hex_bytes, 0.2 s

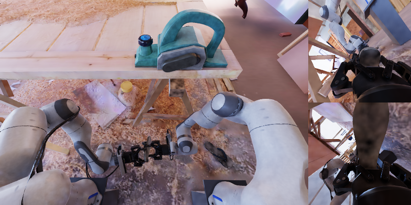R -58 934 196, -98 18 -3, 14 70 -70, 76. L -51 900 166, 99 -8 11, 13 71 -69, 88. Camera 1151, -1 84 55, 100 1 0

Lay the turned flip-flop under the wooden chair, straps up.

80080080080080080097E800800800800800800000
